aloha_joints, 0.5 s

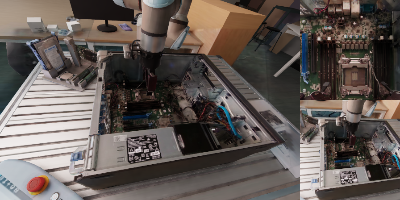R joints 57 -102 142 -132 -89 -121, 338 -57 73, 1 0 -100, -100 1 -1, 87. Camera 693 -158 410, -63 23 -75, 20 97 13
[1.003, -1.775, 2.483, -2.307, -1.546, -2.119, 1.00]

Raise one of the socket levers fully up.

[0.957, -1.793, 2.457, -2.271, -1.544, -2.165, 1.00]
